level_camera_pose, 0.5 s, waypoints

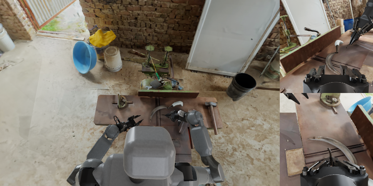R 239 1238 582, -52 76 39, 30 -27 92, 7. L 27 1208 545, 73 37 57, 56 16 -81, 40. Camera 1350, 1 84 55, 100 -1 0
R560809395448576539530473592007 L507802386573537557556516419040

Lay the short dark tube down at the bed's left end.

R556807393449576541526468591000 L540803392580554527515525405032
